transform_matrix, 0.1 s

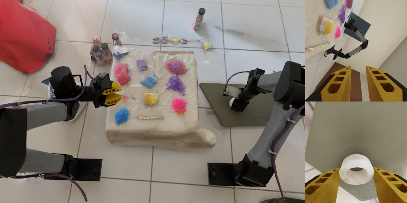R 351 -438 48, -3 -1 -100, 90 -44 -2, 63. L 266 136 377, 7 -100 -5, 50 -1 87, 28. Camera 47 6 962, 31 1 -95, 3 -100 0
right matrix: 0.442 0.897 -0.030 0.351 0.897 -0.442 -0.012 -0.438 -0.024 -0.021 -0.999 0.048; gripper: 0.063
left matrix: 0.866 0.495 0.073 0.266 0.087 -0.006 -0.996 0.136 -0.493 0.869 -0.048 0.377; gripper: 0.028

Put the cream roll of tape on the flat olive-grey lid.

right matrix: 0.442 0.897 -0.008 0.359 0.897 -0.442 0.000 -0.437 -0.003 -0.007 -1.000 0.039; gripper: 0.022
left matrix: 0.866 0.494 0.073 0.266 0.087 -0.006 -0.996 0.136 -0.492 0.869 -0.048 0.377
